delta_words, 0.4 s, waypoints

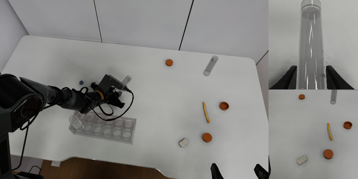R 242 488 59, -1 50 87, 100 4 -1, 100. L -78 732 406, 43 70 57, 79 0 -61, 29. Camera 749, 0 87 50, 100 0 0

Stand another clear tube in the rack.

R right 0 L right 23 up 49 near 25 tipaway 2 cw 10 tipleft 5 close 10
